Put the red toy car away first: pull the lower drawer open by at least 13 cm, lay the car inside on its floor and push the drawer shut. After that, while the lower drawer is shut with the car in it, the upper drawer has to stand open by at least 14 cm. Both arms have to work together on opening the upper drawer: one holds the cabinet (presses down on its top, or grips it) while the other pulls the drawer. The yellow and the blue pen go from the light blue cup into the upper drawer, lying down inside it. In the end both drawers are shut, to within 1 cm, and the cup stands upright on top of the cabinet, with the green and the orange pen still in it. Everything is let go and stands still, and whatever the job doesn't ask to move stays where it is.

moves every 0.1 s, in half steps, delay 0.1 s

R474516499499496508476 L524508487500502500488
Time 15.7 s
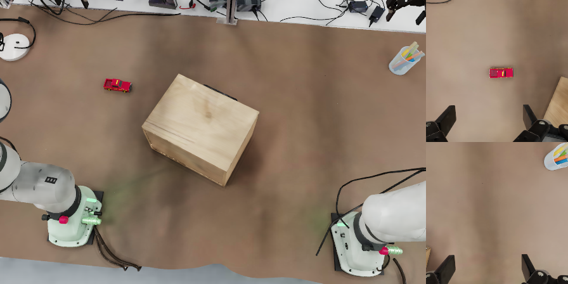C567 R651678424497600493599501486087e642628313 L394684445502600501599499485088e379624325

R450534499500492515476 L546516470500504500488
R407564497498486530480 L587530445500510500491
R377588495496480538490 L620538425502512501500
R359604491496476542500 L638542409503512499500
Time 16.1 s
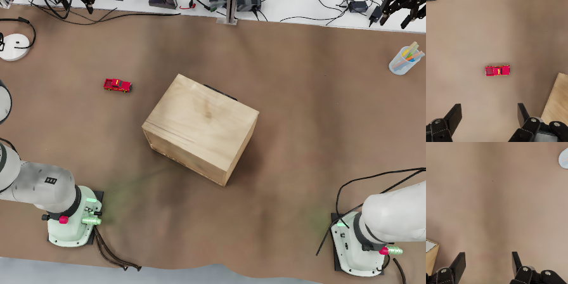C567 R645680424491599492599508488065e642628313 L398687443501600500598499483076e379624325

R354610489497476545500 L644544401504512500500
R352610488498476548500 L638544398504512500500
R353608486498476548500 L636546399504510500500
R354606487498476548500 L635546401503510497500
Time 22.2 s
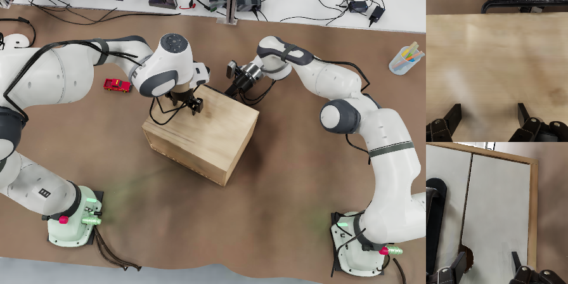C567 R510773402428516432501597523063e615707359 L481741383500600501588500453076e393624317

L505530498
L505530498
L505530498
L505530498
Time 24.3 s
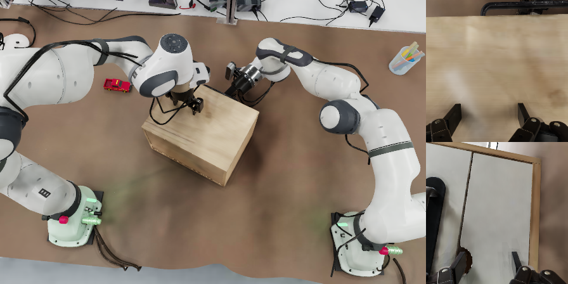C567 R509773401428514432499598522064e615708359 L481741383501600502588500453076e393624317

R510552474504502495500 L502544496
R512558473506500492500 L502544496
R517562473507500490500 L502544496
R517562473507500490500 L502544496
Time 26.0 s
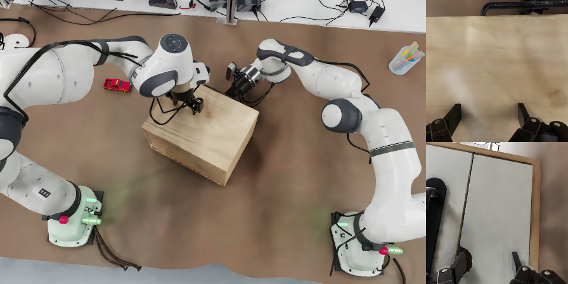C567 R509773401426513433498598521064e615708359 L481741383501600502588500453076e393624317

R545578522515500482500 L502544496
R547580528516502479500 L502544496
R550578531519504473500 L502544496
R551578532521504472500 L502544496
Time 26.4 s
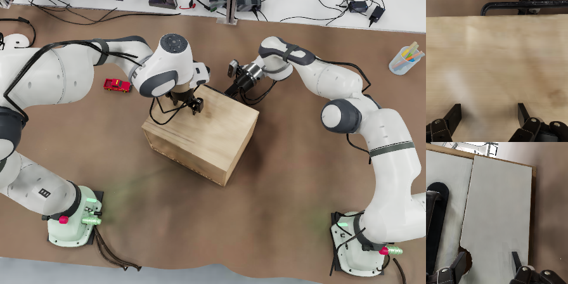C567 R511773405426515435499597524064e616708359 L481741383501600502588500453076e393624317

R553578533523506469500 L502544496
R554578536525506465500 L502544496
R548578524520506470500 L502544496
R543576511517504473500 L502544496
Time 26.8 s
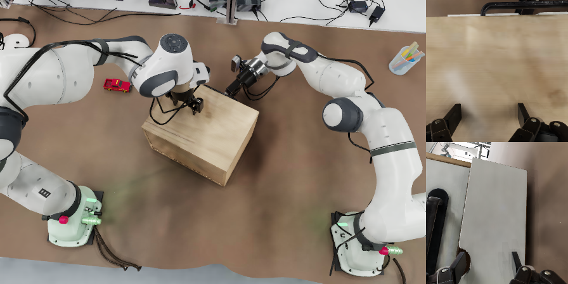C567 R514773410425523438505595530064e617706359 L481741383501600502588500453076e393624317

R537576501513502477500 L502544496
R533576495510502478500 L502544496
R533576495509502480500 L502544496
R533576495509502480500 L502544496
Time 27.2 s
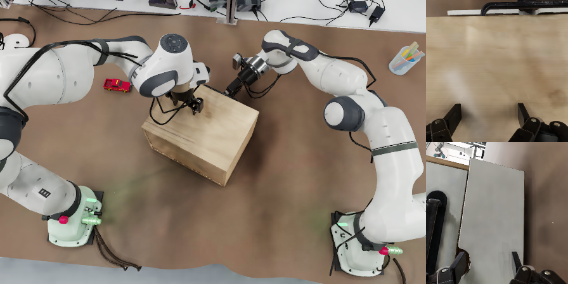C567 R514774412425526439507595532064e617704360 L481741383501600502588500453076e393624317

R533576495509502480500 L502544496
R533576495509502480500 L502544496
R528562495508502482500 L502544496
R527550495508502482500 L502544496
R521528497506500483500 L502544496
R514506498505500485500 L502544496
R511492496504500486500 L502544496
R508478497502500490500 L502544496
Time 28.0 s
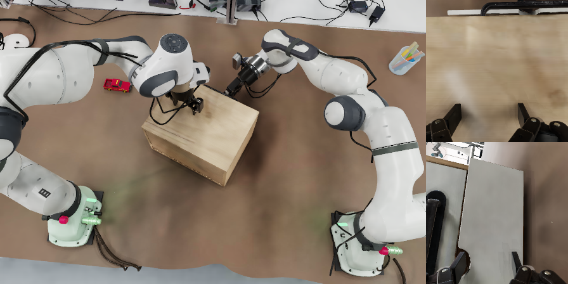C567 R515773412426528439509594533064e617703360 L481741383501600502588500453076e393624317

R503480493500502491500 L502544496
R500486485500502491500 L502544496
R497494477500502491500 L502544496
R496500474500502491500 L502544496
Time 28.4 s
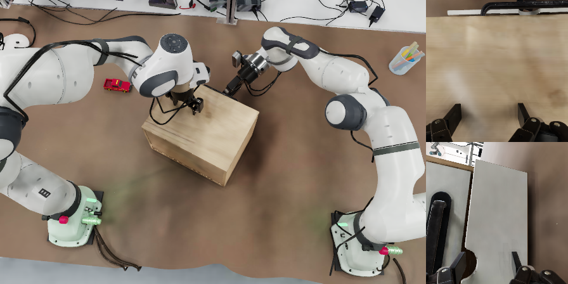C567 R514771412427529439509594533064e617701360 L481741383501600502588500453076e393624317

R496516480501504492500 L502544496
R498528486502504490500 L502544496
R500540491504504491500 L502544496
R502548496506504492500 L502544496
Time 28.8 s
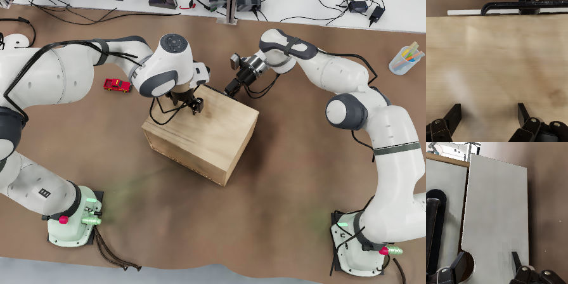C567 R513773410427530438511594533064e616699359 L481741383501600502588500453076e393624317

R505556504509504491500 L502544496
R506564511512504492500 L502544496
R512568523516506494500 L502544496
R515572535520506496500 L502544496
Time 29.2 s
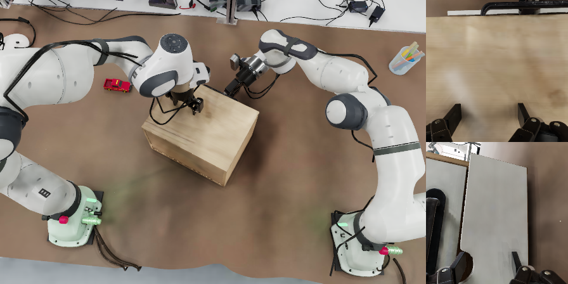C567 R513773409427530438510594533064e616699359 L481741383501600502588500453076e393624317

R520574548524508496500 L502544496
R524576559528510497500 L502544496
R528574570534514493500 L502544496
R529570577539516491500 L502544496
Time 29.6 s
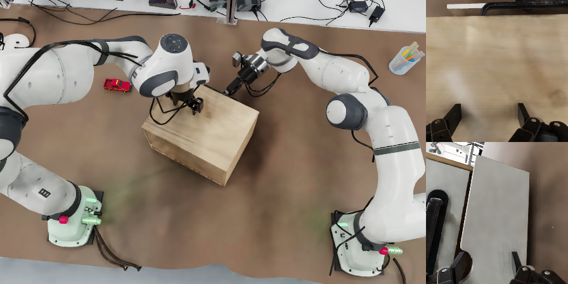C567 R515773413425531441507592539064e617700360 L481741383501600502588500453076e393624317

R531568582541518488500 L502544496
R530566584542520486500 L502544496
R531566582540520481500 L502544496
R532564580539522478500 L502544495
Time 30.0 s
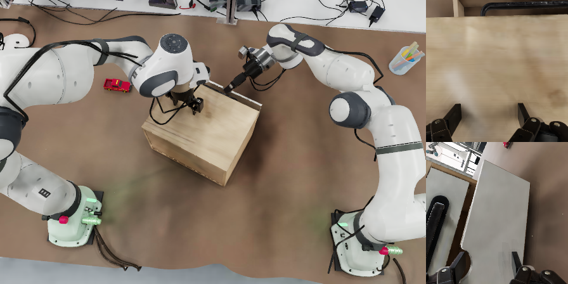C567 R519773423422536449506586551064e620699360 L481741383501600502588500453076e393624317

R533562578535522476500 L501544494
R535562577533522475500 L501544494495500502500
R536560571530520476500 L501544494495500502500
R535560564528518477500 L501544492495500502500
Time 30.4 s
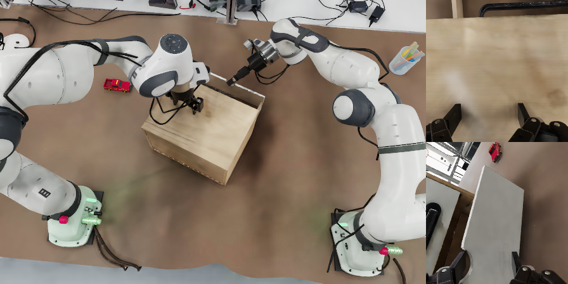C567 R523773433420544459513579560064e621695360 L481741384501600503588500453076e393624317

R532560554523516478500 L501544492494500504500
R524560539520514480500 L500544491494500504500
R522560534517512481500 L500544491492500503500
R520560529517512481500 L500544491492500503500
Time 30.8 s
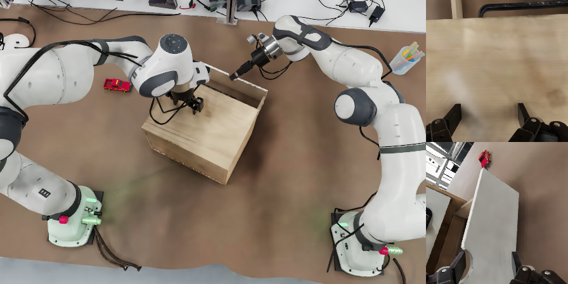C567 R526772440420550466518574565064e622693360 L481741384501600503588500453076e393624317

R521560527515512481500 L500544491492500503500
R521560527515512481500 L500544491492500503500
R521560527515512482500 L500544491492500503500
R522560525515512482500 L500544491492500503500
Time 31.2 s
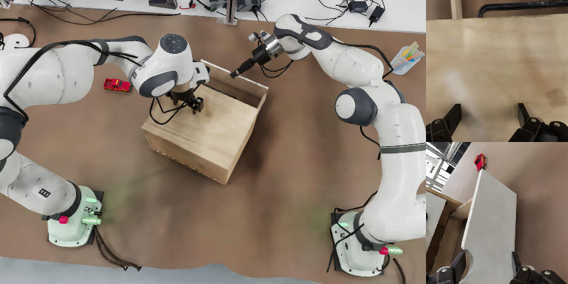C567 R527772443420552469520571567064e622692360 L481741384501600503588500453076e393624317

R519560522515510482500 L500544491492500503500
R517560516512510483500 L500544491492500503500
R515560511509508484500 L500544491492500503500
R512560508509508484500 L500544491492500503500
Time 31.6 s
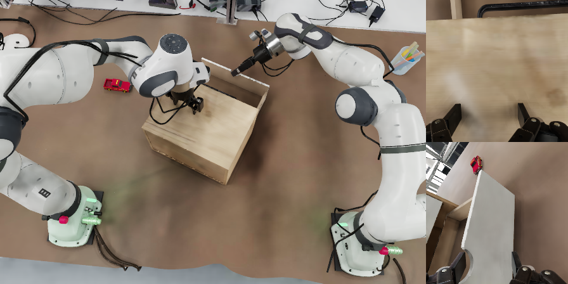C567 R528772445420553472522569568064e622692360 L481741384501600503588500453076e393624317

R513560506509508484500 L500544491492500503500
R513560506509508484500 L500544491492500503500
R513560506509508484500 L500544491492500503500
R513560506509506484500 L500544491492500503500
R513560506508506486500 L500544491492500503500
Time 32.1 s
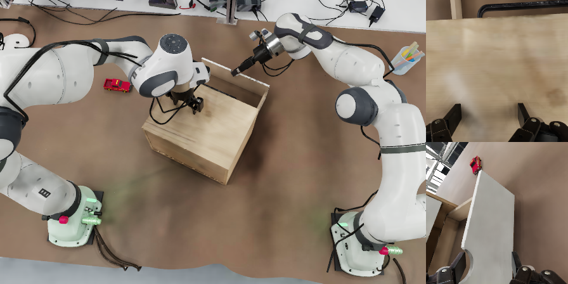C567 R528772445420554472523569569064e622692360 L481741384501600503588500453076e393624317

R513560506508506486500 L500544491492500503500
R512534503505502489523 L500544491492500503500
R513508501503498493523 L500544491492500503500
R535476505508500488520 L500544491492500503500
R558438513512504483511 L500544491492500503500
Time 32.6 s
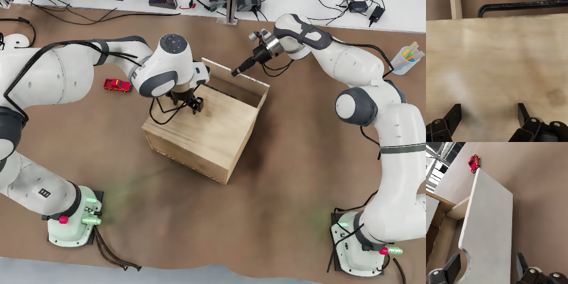C567 R528773445421555472523568569080e622691360 L481741384501600503588500453076e393624317

R573422513498512490500 L500520491492500503500
R582418504482520496500 L500496491492500503500
R572440487464522506500 L490460498492504503500
R555460475453520516500 L480426504492510503500
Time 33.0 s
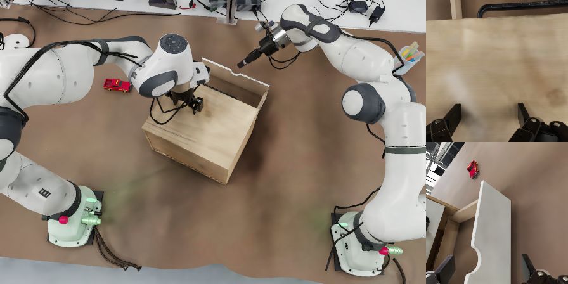C567 R535763449421557475528568568087e625685360 L481741384501600503588500453076e392624317

R535474466442520526500 L449424530495528502500
R519476467436522535500 L419434553493542501500
R509478471431522541500 L382468576493558501500
R504478476427524544500 L359496588491568500500
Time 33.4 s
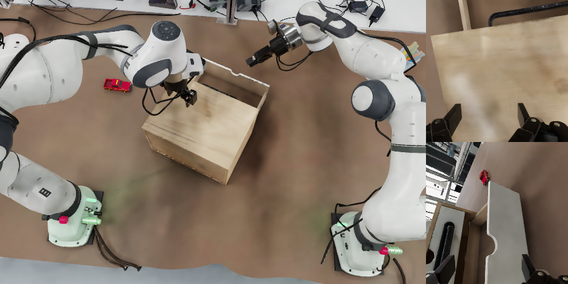C567 R541759445414540470524586546087e632686361 L474732389500600504582503442076e389623313

R505476478424524547500 L349518592491574500500
R506472483424524547500 L349528590491576500500
R505478489443518533500 L359536588493574497500
R502482495464512521500 L366540587495572498500
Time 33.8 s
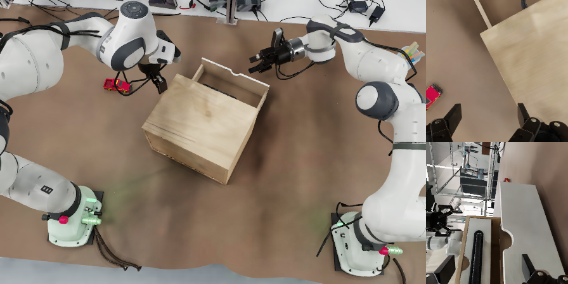C567 R542757442405510470506599512087e638694362 L451734404498600502557502418076e386622314

R499484497481506509500 L369554590495572498500
R496482498489504504500 L369566596496570498500
R496482498492504503500 L369586599496566498500
R500486500493504501500 L369598601496564500500
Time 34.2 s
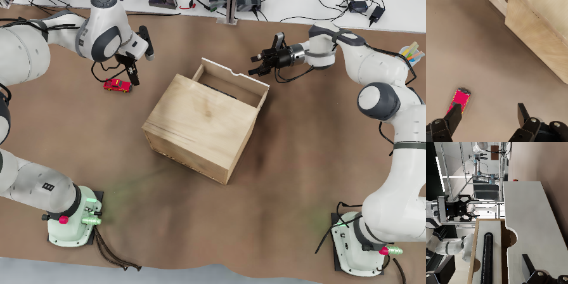C567 R542756442404501472500600503087e640697362 L430740418500600502527502404076e383623318

R503492499494504499500 L371610600496560500500
R504496495 L375614601496558500500
R504498495 L392602594496550500500
R503500497 L408590588497544501500
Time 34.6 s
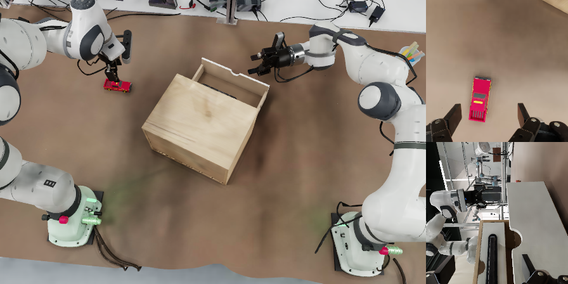C567 R542754442404499473499600500087e641696362 L410753430500600502500502400076e383625330

L445562563497530501500
R499504502 L476538544497520501500
R499506502 L494518528497512501500
R499506502 L500508520497508501500
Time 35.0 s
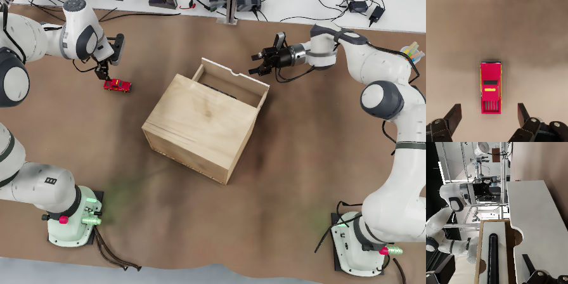C567 R542754441404499473500600499087e642694362 L400762437500600501487501401076e382629340

R499504502 L500506515497508501500
R499504502 L501508513496506500500
L500508511496506500500
L499508506
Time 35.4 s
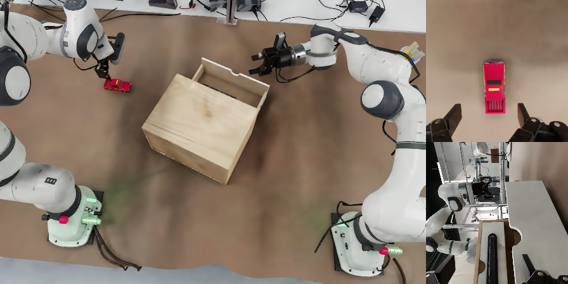C567 R542754441404500474500600499087e642694362 L401762439500600502485502401076e382630341

L497506501
hold
L497498497
L497496497
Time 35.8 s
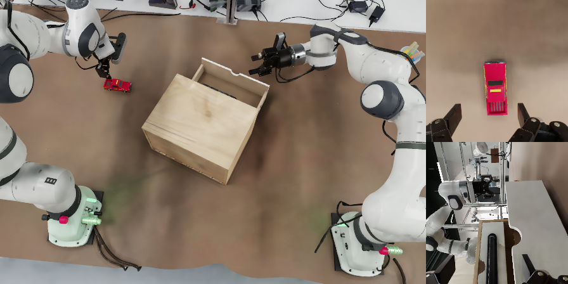C567 R542754441404500473500600499087e641694362 L401763440500600500483500401076e382631343

L497496497
L497496497
L499498497
L500496496
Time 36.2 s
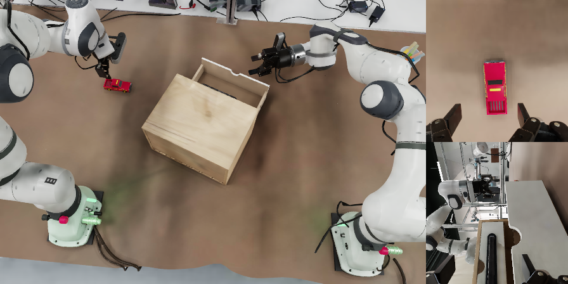C567 R542754441404500473500600499087e641694362 L400763440500600500483500401076e382631343

L502496496
L502496496
L502498496
L502496496
L502498496
L502498496
L502500496
L502500496
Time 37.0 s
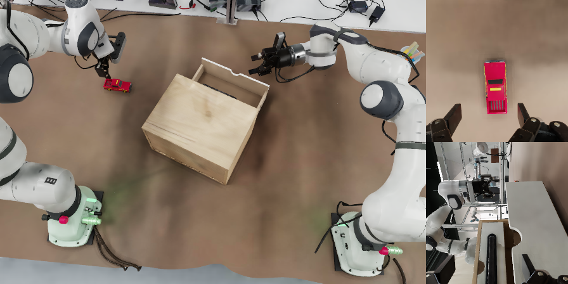C567 R542754441404500474500600500087e641694362 L400763440500600500483500401076e382631343

L500500496
L502502496
L501520494500498500500
L499540493
L498574495500494500500
L497604501503492499500
L499614508504492500500
